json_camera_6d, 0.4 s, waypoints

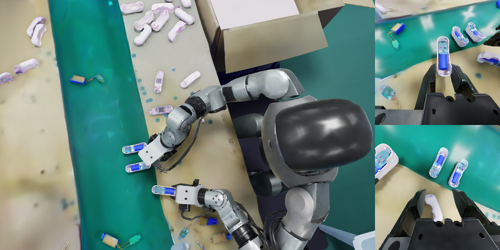R -104 89 798, -43 41 80, -61 -79 7, 52. L -44 216 784, -82 3 58, 12 -97 22, 25. Camera 864, 0 -22 -98
{"right": {"position": [-0.104, 0.089, 0.798], "rotation": [-0.662, 0.460, -0.592, -0.611, -0.788, 0.072], "gripper": 0.052}, "left": {"position": [-0.044, 0.216, 0.784], "rotation": [-0.566, -0.255, -0.784, 0.123, -0.967, 0.225], "gripper": 0.025}}

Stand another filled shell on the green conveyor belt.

{"right": {"position": [-0.077, 0.076, 0.803], "rotation": [-0.606, 0.646, -0.465, -0.760, -0.642, 0.099], "gripper": 0.054}, "left": {"position": [-0.075, 0.237, 0.777], "rotation": [-0.567, -0.144, -0.811, -0.065, -0.974, 0.218], "gripper": 0.000}}
